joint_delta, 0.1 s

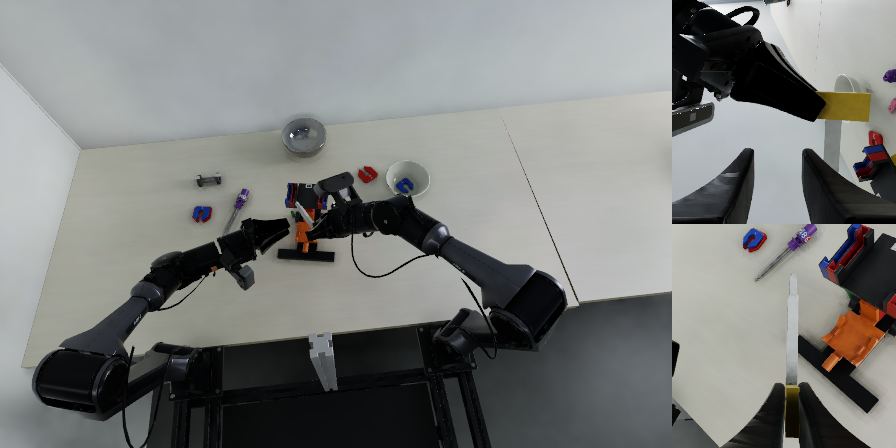R joints 42 76 -56 26 36 -2, 249 -23 244, 34 59 -73, 51 -77 -38, 6. L joints -14 68 -25 72 -59 48, 226 58 284, 38 -91 -13, 7 17 -98, 28. Camera -156 -33 998, 47 -3 -88, -9 -100 -1

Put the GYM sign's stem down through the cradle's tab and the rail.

R472534462538534578494 L470460523399499429501
